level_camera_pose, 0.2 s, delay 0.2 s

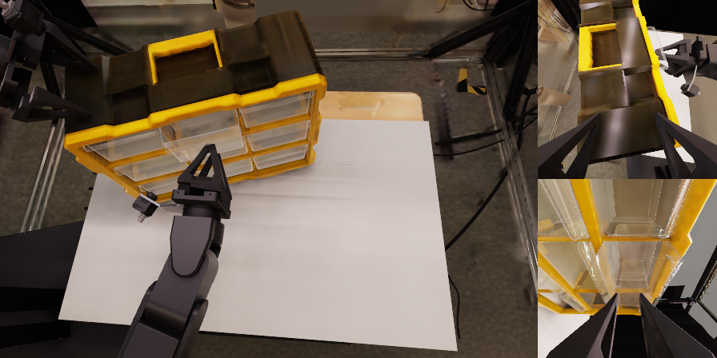R -122 455 213, 9 1 100, 0 -100 1, 31. L -297 372 288, 65 76 5, 8 0 -100, 79. Camera 703, -6 93 35, 100 7 0
R469614303509501600500400501031 L426593322565576505508500400079

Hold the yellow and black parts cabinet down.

R468613309508500600500400500031 L425595322564576505508500400080
